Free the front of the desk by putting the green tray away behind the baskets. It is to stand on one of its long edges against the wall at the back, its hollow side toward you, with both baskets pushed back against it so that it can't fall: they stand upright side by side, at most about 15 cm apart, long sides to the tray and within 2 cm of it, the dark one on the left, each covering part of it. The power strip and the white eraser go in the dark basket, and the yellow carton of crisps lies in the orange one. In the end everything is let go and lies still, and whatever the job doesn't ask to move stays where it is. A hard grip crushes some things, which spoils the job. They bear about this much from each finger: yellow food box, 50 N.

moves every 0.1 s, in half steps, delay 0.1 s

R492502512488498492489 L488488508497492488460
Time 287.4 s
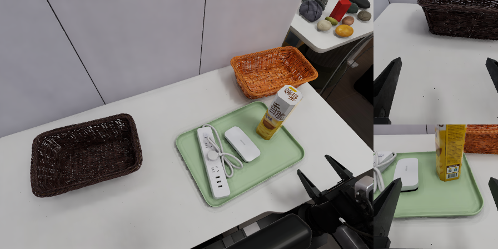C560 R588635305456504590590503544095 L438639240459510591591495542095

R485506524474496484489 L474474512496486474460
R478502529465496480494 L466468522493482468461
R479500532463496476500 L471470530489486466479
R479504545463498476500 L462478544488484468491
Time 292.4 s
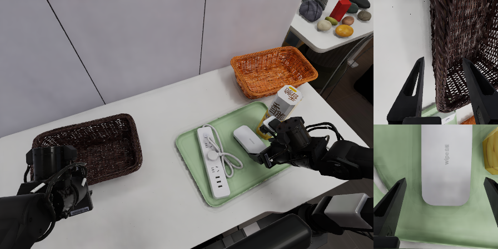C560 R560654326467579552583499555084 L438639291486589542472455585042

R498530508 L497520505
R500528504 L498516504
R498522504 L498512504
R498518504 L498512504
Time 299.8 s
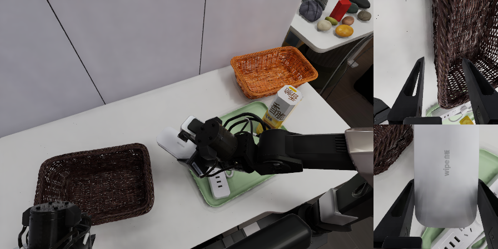C560 R500631310440572536556505582060 L448637264490590542482456588042

R422492477501486503490 L498486495
R448500485500490500490 L499490497
R448504485498490499490 L497490497
R439500481498488499490 L498490495
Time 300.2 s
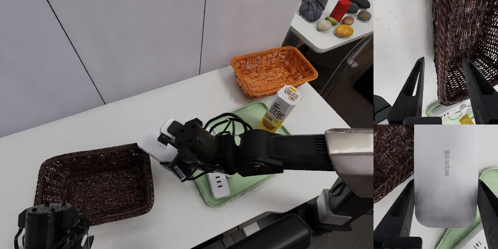C560 R490629307437570532551506586060 L448635264490590542482456588042

R422490477500488504490 L498486495
R448504485500492500490 L497490497
R446512484500490500490 L496490498
R437512480500488500490 L495490496
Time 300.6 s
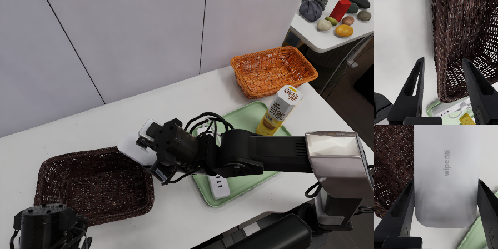C560 R478626304433568529545507589060 L447634263490590543482456588042

R421508475499486502490 L494486495
R447514482498490499490 L495490496
R447532487499492497490 L497490497
R439544483500490496490 L495490496
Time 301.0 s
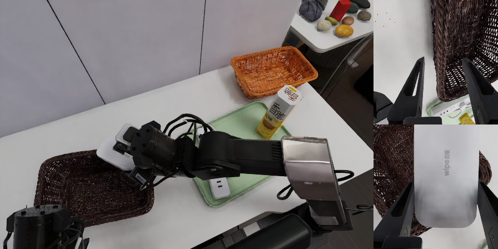C560 R467625300430567524539508592060 L447632262489590542482456588042

R427544477500488500490 L495486496
R437566480500490496490 L494486493
R446582484499492493490 L494486493
R461576489499492493490 L495488496
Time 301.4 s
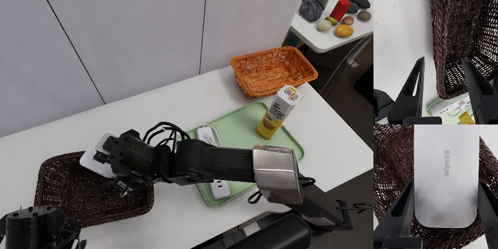C560 R455632297428566520534508594060 L446630261489590542482456588042

R467580489499494493490 L495486496
R471576491498496495490 L494484493
R477558492 L495486496
R483552494 L495488496
